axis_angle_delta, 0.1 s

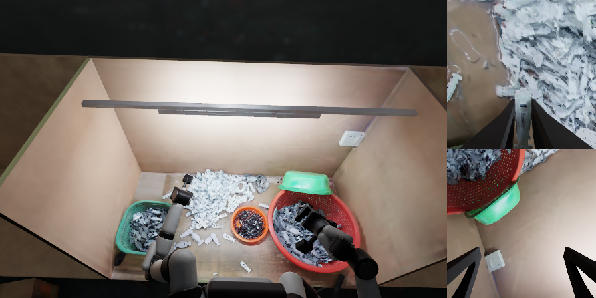R 277 -264 418, 77 1 -64, 33 85 41, 89. L 508 245 96, 42 -13 -90, -34 -94 -2, 17. Camera -91 66 1234, 63 -1 -77, 1 -100 2

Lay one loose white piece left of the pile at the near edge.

left position: -0.5 -0.5 0.1; rotation: -0.40 0.56 -0.72 1.2; gripper: 0.0
